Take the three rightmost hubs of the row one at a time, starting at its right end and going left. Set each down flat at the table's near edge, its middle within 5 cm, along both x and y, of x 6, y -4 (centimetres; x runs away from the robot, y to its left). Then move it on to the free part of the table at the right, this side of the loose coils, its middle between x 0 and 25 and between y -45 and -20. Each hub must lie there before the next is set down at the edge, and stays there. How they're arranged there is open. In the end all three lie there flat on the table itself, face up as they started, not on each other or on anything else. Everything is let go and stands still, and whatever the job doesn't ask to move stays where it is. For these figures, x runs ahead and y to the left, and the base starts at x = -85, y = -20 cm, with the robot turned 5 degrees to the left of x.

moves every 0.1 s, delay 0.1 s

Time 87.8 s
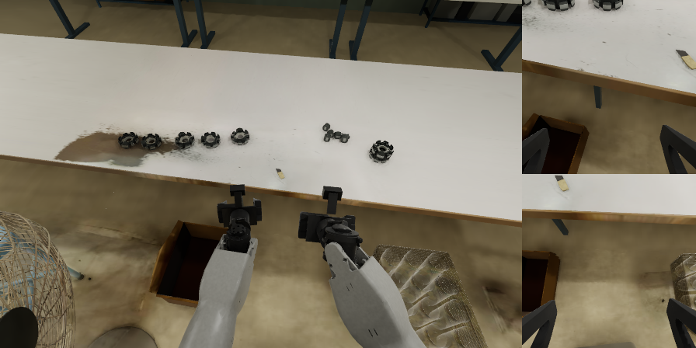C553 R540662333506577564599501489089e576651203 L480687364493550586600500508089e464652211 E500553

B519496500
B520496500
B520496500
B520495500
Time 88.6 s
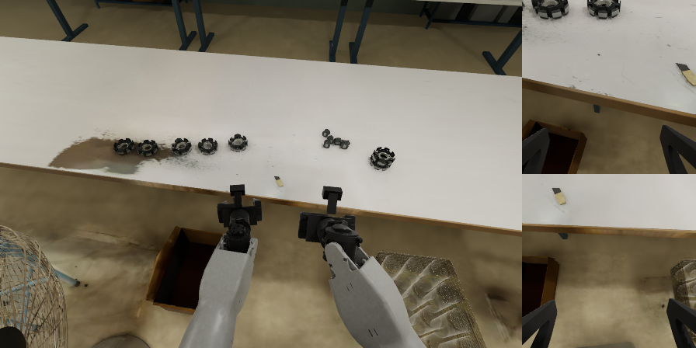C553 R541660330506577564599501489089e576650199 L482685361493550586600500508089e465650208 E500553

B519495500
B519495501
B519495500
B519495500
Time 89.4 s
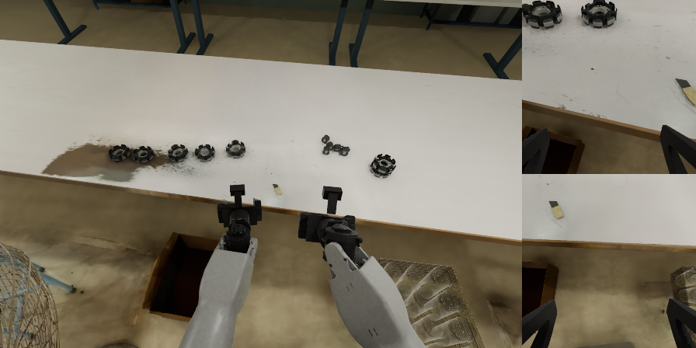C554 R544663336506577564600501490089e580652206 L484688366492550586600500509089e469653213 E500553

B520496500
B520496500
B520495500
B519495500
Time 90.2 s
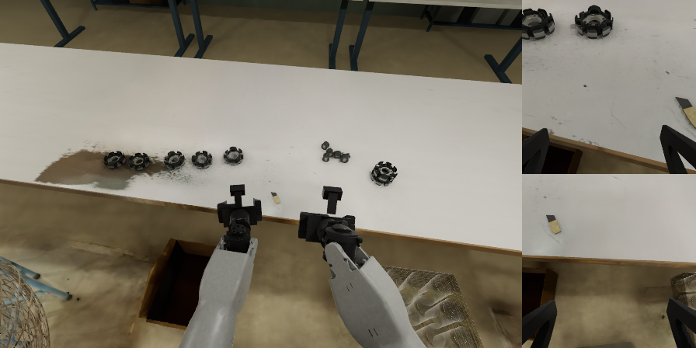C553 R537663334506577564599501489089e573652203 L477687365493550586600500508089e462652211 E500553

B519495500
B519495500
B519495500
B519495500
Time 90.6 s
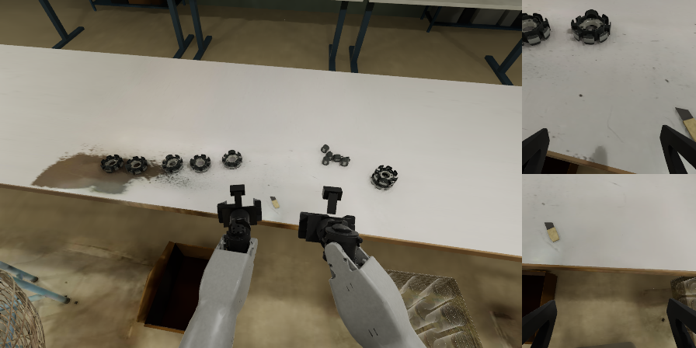C553 R542663331506577564599501490089e578653201 L482688362492550586600500509089e466653208 E500553

B519495500
B519495500
B519496500
B520496500
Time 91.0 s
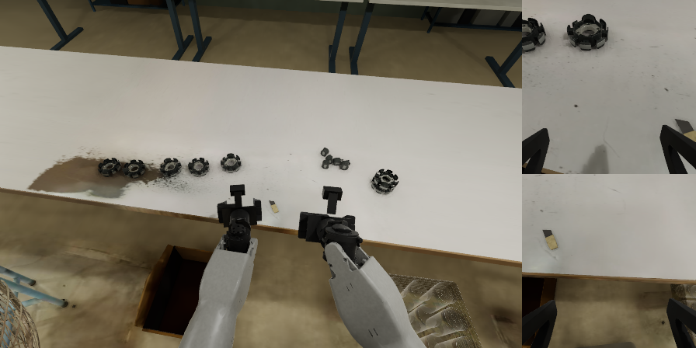C552 R540662334506577564599501489089e575652203 L481687365493550586600500508089e464652212 E500553

B520496500
B520495500
B519495500
B519495500
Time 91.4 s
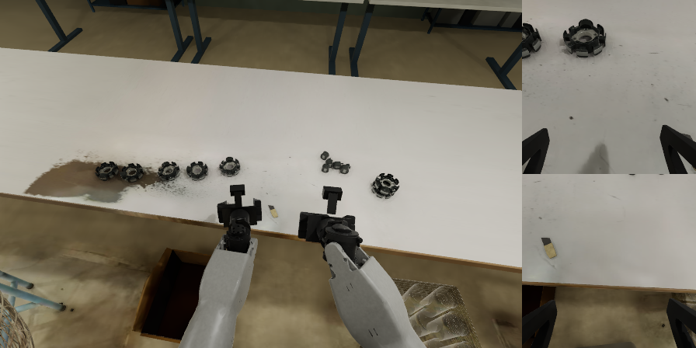C553 R541663332506577564599501489089e576652201 L482687363493550586600500508089e465653210 E500553

B519495500
B519495500
B519495500
B519495500
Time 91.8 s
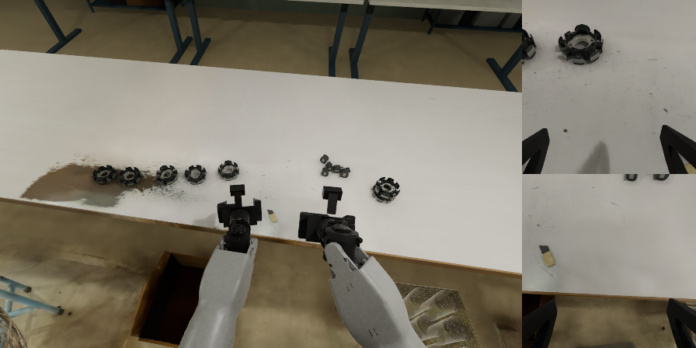C553 R541664332506577564599501490089e576653202 L481688363493550586600500509089e465654210 E500553

B519495500
B519495500
B519495500
B519495500
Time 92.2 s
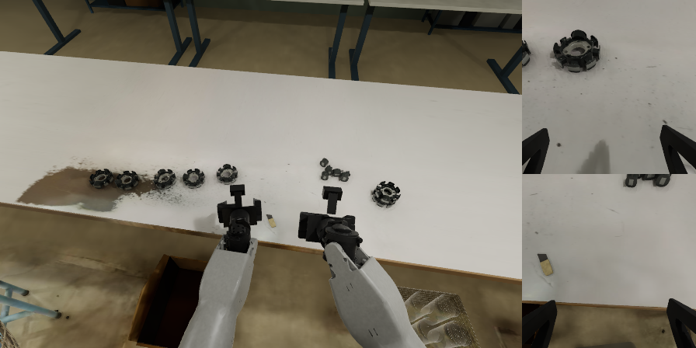C553 R543664333506577564599501489089e578653202 L483688364493550586600500508089e467654211 E500553

B519495500
B519495500
B519496500
B515497500
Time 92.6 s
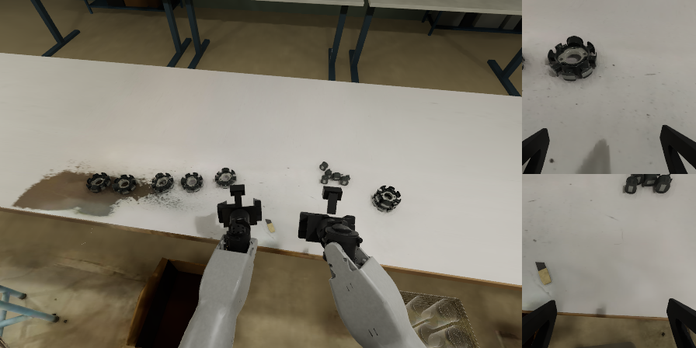C553 R538666334506577564599501489089e573655203 L479691365493550586600500508089e462656211 E500553

B510497500
B505498500
hold
hold
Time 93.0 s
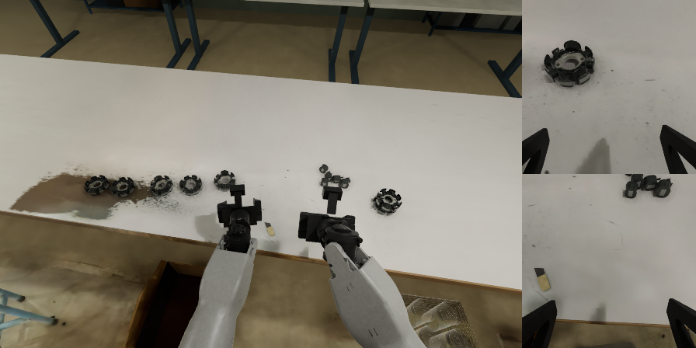C553 R541660334506577564599501490089e577649204 L481685365492550586600500509089e465650211 E500553

hold
L491501506499501499500
L482502511498503499500
L473503516497504500500
L465502519496504502500
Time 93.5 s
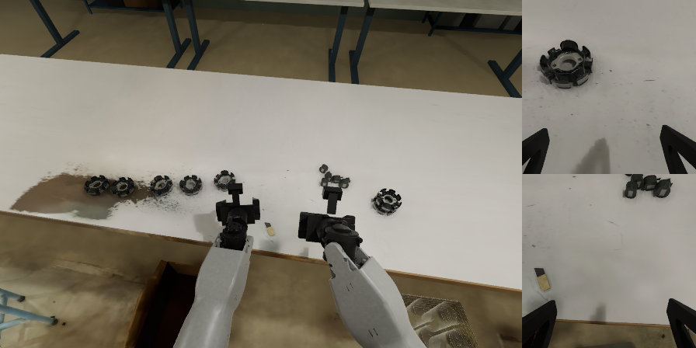C553 R541660334506577564599501490089e577649204 L477686368496552585600498505089e461650215 E500553

L467503520495506501500
L470502519495507500500
L470503521496506501500
L472504521496504501500
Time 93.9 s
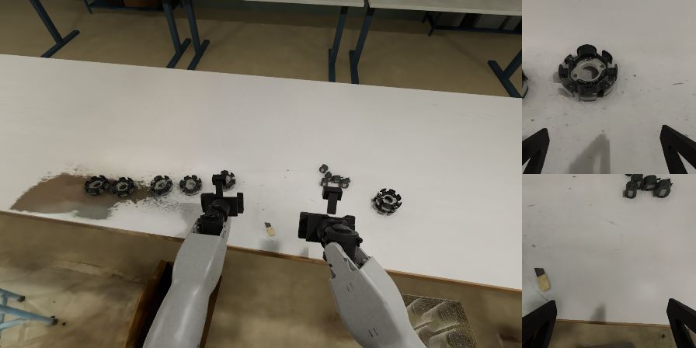C553 R541660334506577564599501490089e577649204 L465688375504557582600499496089e451649223 E500553

L482503514497503501500
L491503514
L496506515
L500508514498501500500
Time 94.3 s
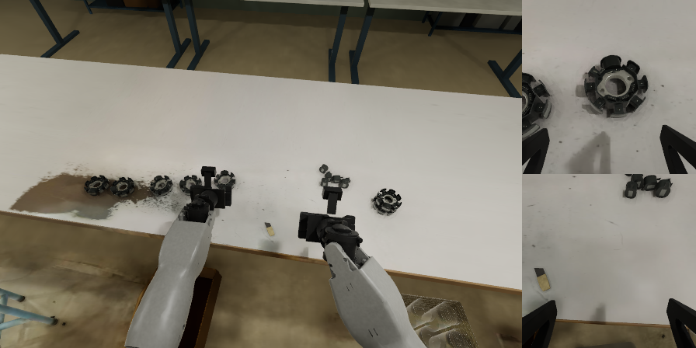C553 R541660334506577564599501490089e577649204 L458690382505560580600500494089e446648230 E500553

L500505512
L501499508
L503499506
L506502505
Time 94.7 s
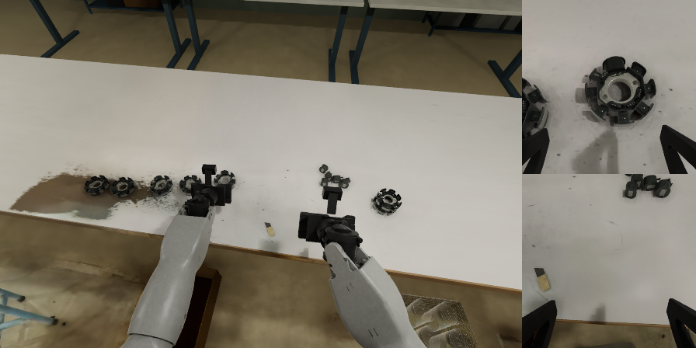C553 R541660334506577564599501490089e577649204 L458691385505561579600500494089e447647234 E500553

L507504505
L508504505
L507501507
L505500506
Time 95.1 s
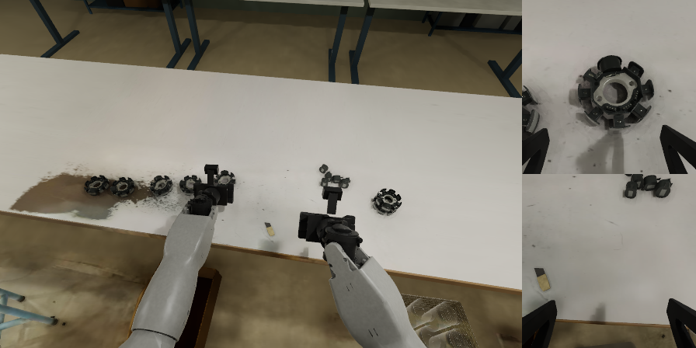C553 R541660334506577564599501490089e577649204 L460694387505561579600500494089e448647236 E500553

L504500504
L503500501
L502499500
L502499500
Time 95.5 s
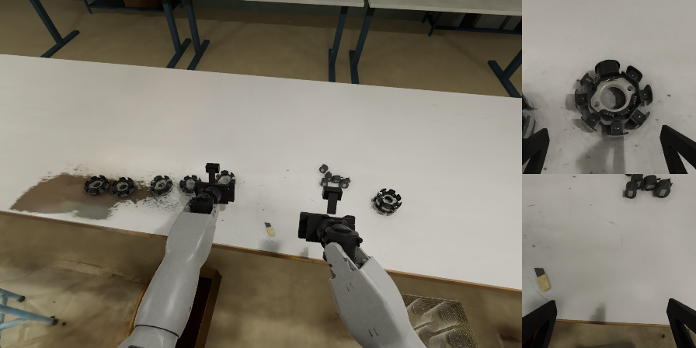C553 R541660334506577564599501490089e577649204 L460694387505561579600500494089e448646237 E500553

L502499500
L502499500
L502499500
L502499500
L502499500
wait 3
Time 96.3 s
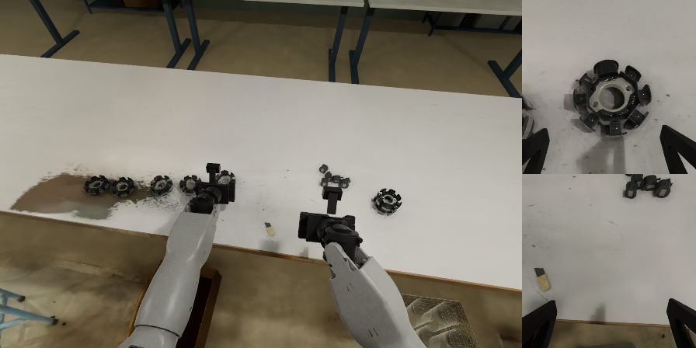C553 R541660334506577564599501490089e577649204 L460694387505561579600500494089e449646238 E500553

hold
L503506506
L506513512
L508515518
L509513521
L506508524
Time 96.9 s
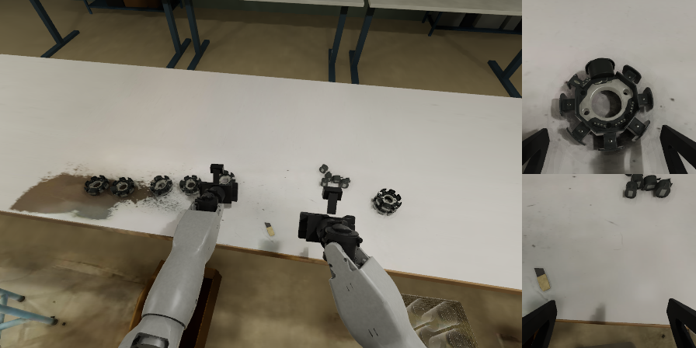C553 R541660334506577564599501490089e577649204 L463701394505561579600500493089e452644245 E500553

L503505525
L501501522
L501499518
L500499509500501499478
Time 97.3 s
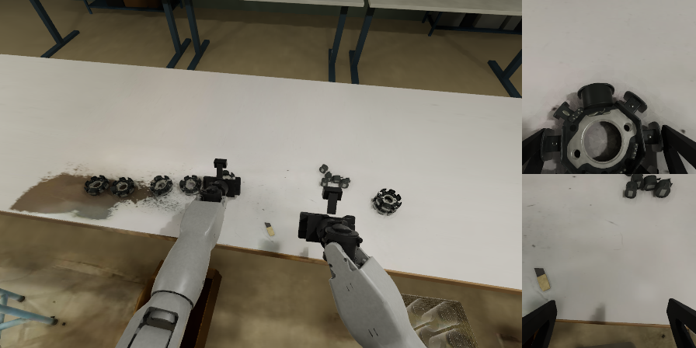C553 R541660334506577564599501490089e577649204 L464703401505561579600500494089e454642252 E500553

L500499503500501500478
L499499500500500500484
L499499500500500500484
L498499500500500500484
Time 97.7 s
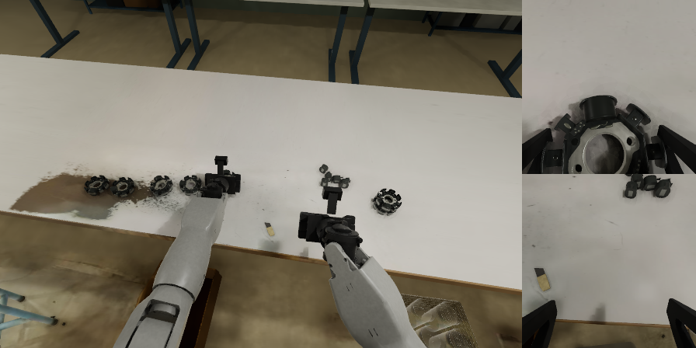C553 R541660334506577564599501490089e577649204 L465703402506561579600499492084e454641254 E500553

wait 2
L499488498
L499477497
L501468492
L502469485
L506476477
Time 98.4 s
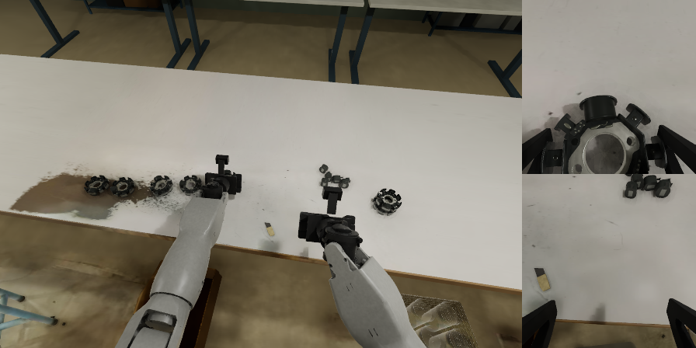C553 R541660334506577564599501490089e577649204 L467695398507562578600499491084e453643248 E500553

L507487470
L509494467
L510501463
L511500464
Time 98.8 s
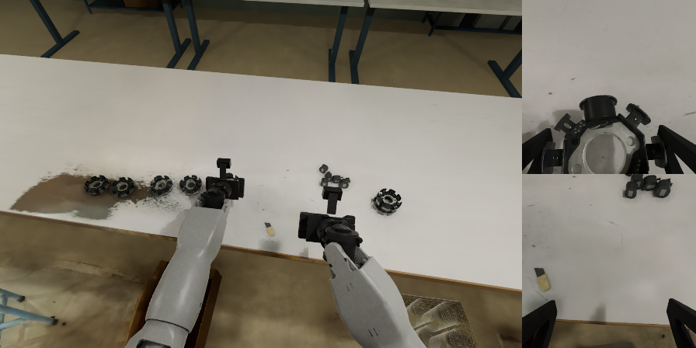C553 R541660334506577564599501490089e577649204 L470692385507562578600500492084e452647236 E500553

L512498465
L511496467
L512495468
L512497467
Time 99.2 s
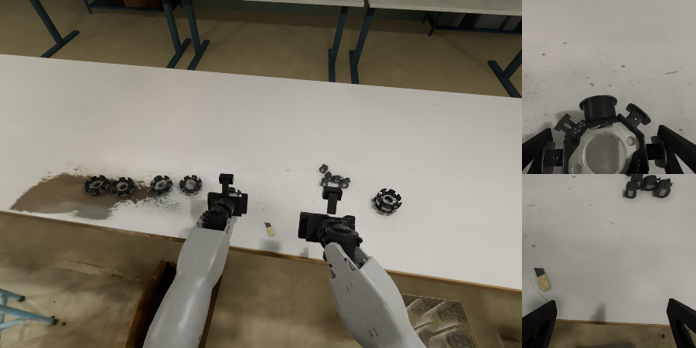C553 R541660334506577564599501490089e577649204 L473692372506562578600499492084e453649222 E500553

L512499468
L508498479
L506499484
L505498486
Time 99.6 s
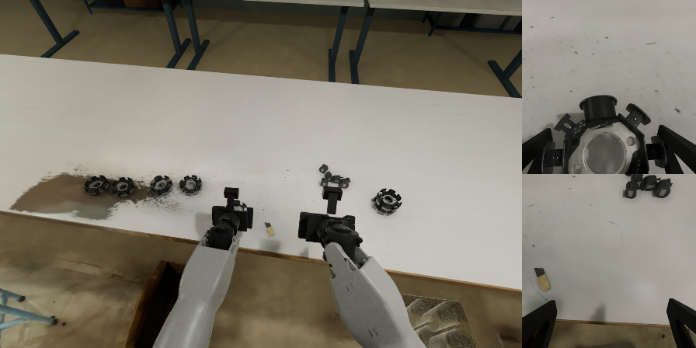C553 R541660334506577564599501490089e577649204 L478694360507563578600499491084e454650212 E500553

L504498486
L504500487
L502498493
L501499497
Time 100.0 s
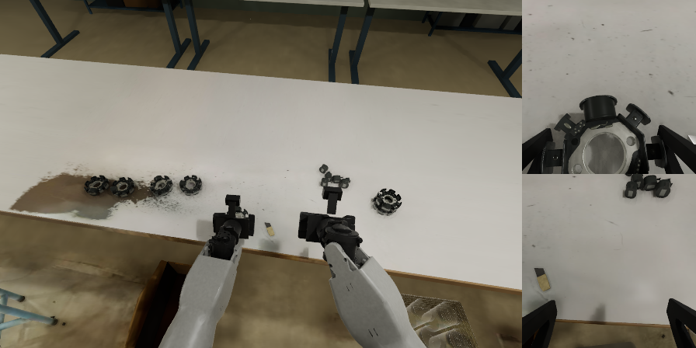C553 R541660334506577564599501490089e577649204 L479696355507563577600499492084e454650208 E500553

L501498500
L501500500
L501503498
L501504497
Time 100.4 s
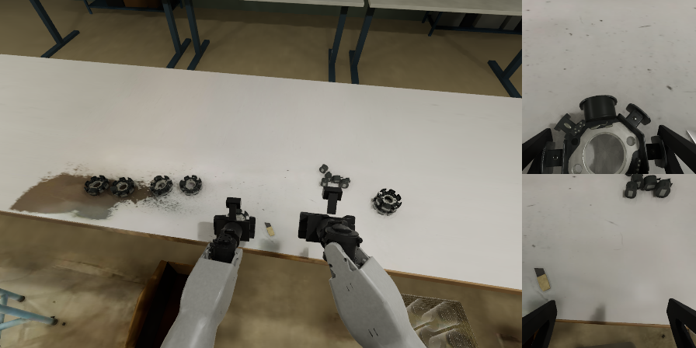C553 R541660334506577564599501490089e577649204 L480697355507562578600499492084e454650207 E500553

L501503497
hold
L500497501
L500495502
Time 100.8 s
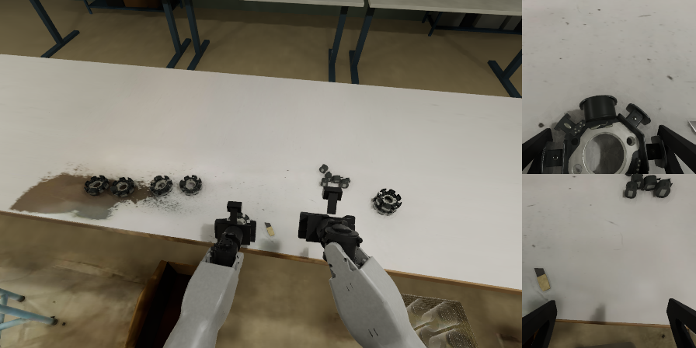C553 R541660334506577564599501490089e577649204 L480699353507563578600499492084e455650206 E500553

L500495503
L500496502
L500497502
L499497501
L499497501
L499497502
L500497501
L500497501
L499497502
L499497502
L499497501
L500503501
L500510501
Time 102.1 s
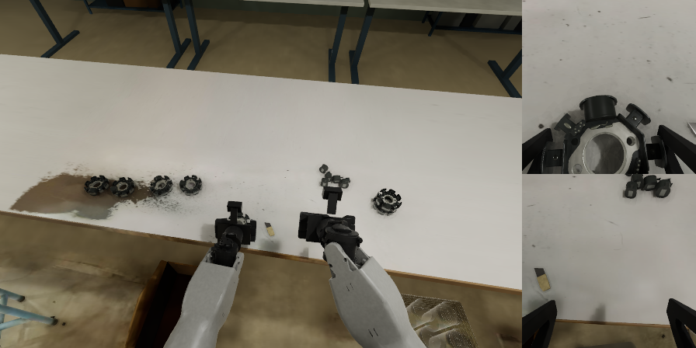C553 R541660334506577564599501490089e577649204 L480698354507562578600499492084e455650206 E500553

L500513501
L500511501
L500504501500500500514
L501501501500500500507
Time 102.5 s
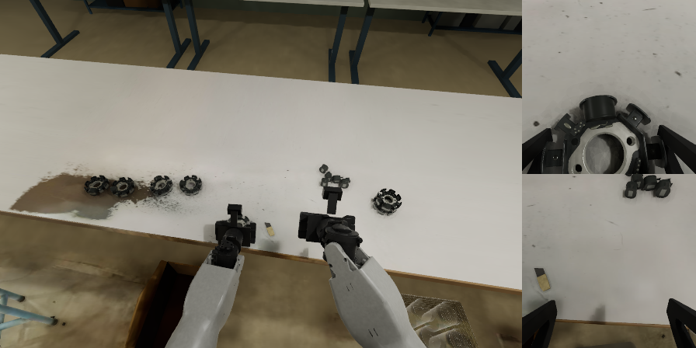C553 R541660334506577564599501490089e577649204 L480703354506561579600500493084e455650206 E500553

L501500501500501500506
hold
hold
L500501499
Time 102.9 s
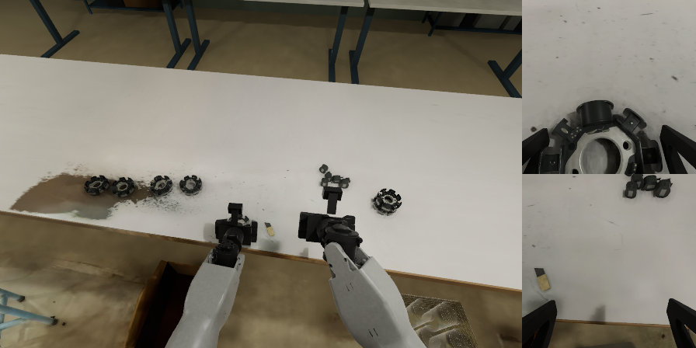C553 R541660334506577564599501490089e577649204 L480702355507561579600499492089e455650207 E500553

L499502498
L500501499
hold
L499490495
L499480491
R491505501501498500500 L494471491
R482511501502496500500 L490471490
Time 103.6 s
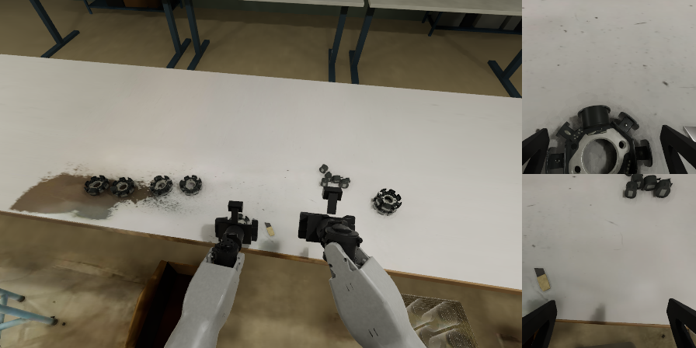C553 R540660334506576564600501490089e578649204 L481694353508560580600499491089e454650205 E500553

R475517501502492500500e504499500 L478480497499497500500
R477517503503491500500e507498501 L468487506500496500500
R474518502504490500500 L465495511499496500500
R473518502504488500500 L465498513499496501500
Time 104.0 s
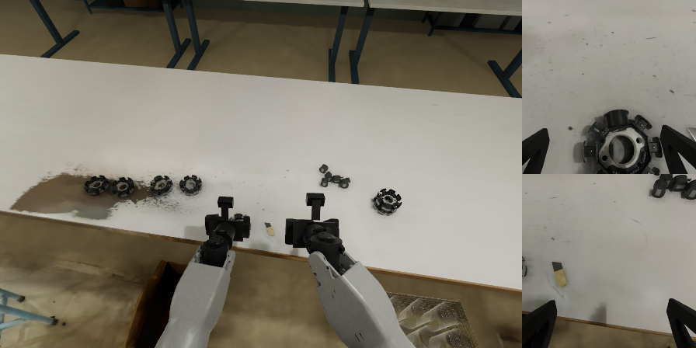C553 R527668334496574568600503504089e581649205 L471689354505560580600499495089e451649204 E500553

R478518504504488500500 L465499515500496501500
R480517506505488499500 L467501514500496500500
R479516506506487499500 L466502514499495499500
R475517504505487500500 L466501514499495500500
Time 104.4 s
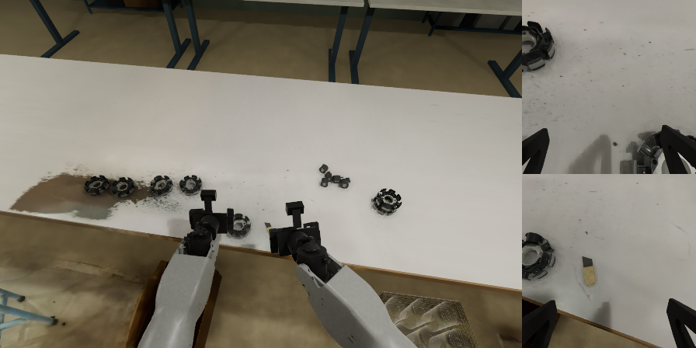C553 R516675334482569570597503523089e590648210 L457689360499561579600499501089e448649208 E500553

R478517505505488500500 L467499515500495500500
R477516506505488500500e517494524 L467499515500496500500
R477517506504489500500e511495524 L466500515499496500500
R478516508504490499500 L466500515500496500500
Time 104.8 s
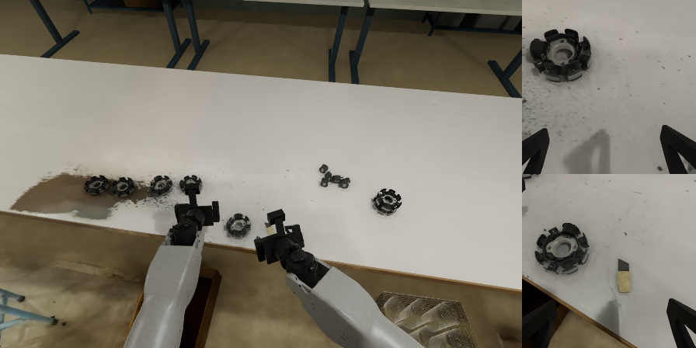C553 R504683334468565569592502540089e595647217 L445689365494561579600500507089e446649214 E500553

R477516508504493499500 L467500517500497500500
R476514508503495500500 L470502517
R483508505501497501500 L479501512
R483505506 L486501513
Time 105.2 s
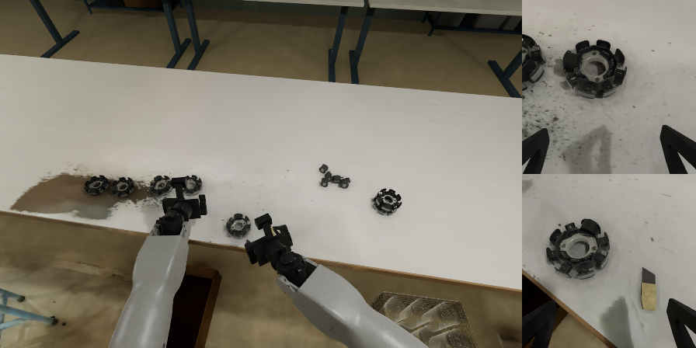C553 R497691336463563569588500547089e594647224 L434690372492561579600500510089e442648221 E500553

R484505508 L492505514
R484506508 L493507514
R485504505 L495504512
R491500504 L496501507
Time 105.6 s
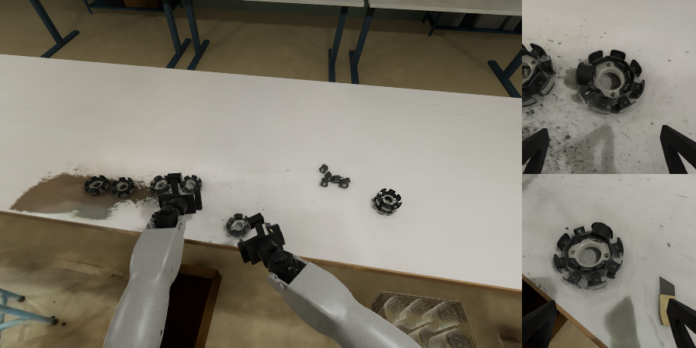C553 R491693339463562569588500547089e589647226 L431692377492561579599500510089e441647226 E500553

R494501504 L499502505
R494501505 L502503505
R493502504 L502505506
R491500504 L502502507
